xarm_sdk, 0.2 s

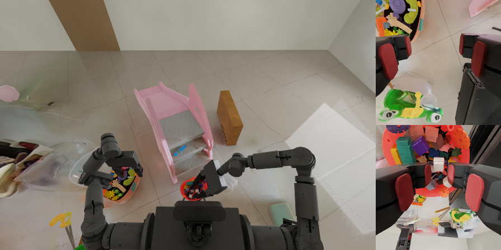R 294 -11 469, -10 45 -89, -98 -21 0, 46. L 384 441 520, 1 2 -100, 1 -100 -2, 106. Camera -65 25 1623, 63 2 -77, 2 -100 -1
right.set_servo_cartesian([294.5, -11.2, 468.6, -179.9, 27.7, -77.7])
right.set_gripper_position(370)
left.set_servo_cartesian([384.5, 440.6, 520.3, -179.1, -0.6, 0.4])
left.set_gripper_position(850)

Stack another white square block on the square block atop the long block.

right.set_servo_cartesian([294.7, -9.9, 467.4, -179.9, 27.7, -77.8])
right.set_gripper_position(401)
left.set_servo_cartesian([384.6, 440.5, 520.5, -179.2, -0.6, 0.4])
